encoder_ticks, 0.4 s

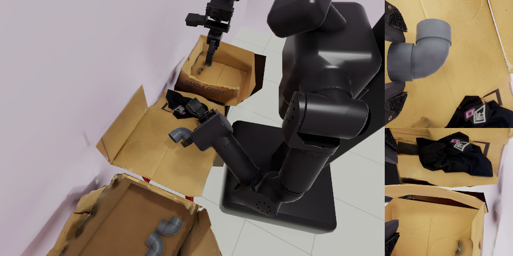R joints -58 -77 63 -129 -161 33 -84, 311 -250 325, 8 0 -100, -8 -100 0, 82. L joints -4 21 -24 -129 64 89 53, 340 91 169, 47 -12 -87, -49 -86 -15, 57. Camera 231 543 1031, 11 -51 -86, -98 -21 0
1392,1177,2761,575,213,2427,1095,82,2007,2287,1780,580,2778,3062,2656,57

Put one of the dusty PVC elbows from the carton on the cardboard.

1384,1176,2769,574,212,2427,1098,82,1926,2081,1652,902,2938,3013,3064,16
